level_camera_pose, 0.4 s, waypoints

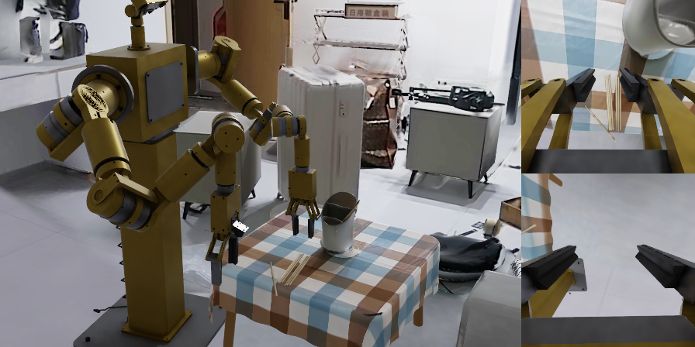R -86 724 1261, -3 100 1, -32 0 -95, 91. L 143 866 1794, 4 100 1, 90 -3 -44, 42. Camera 943, 0 34 94, 100 0 0
R478681565497600501468500405091 L536717698504600501590497456042

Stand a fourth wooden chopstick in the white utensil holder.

R479681565497600501468500405091 L537724700501600500592499460043
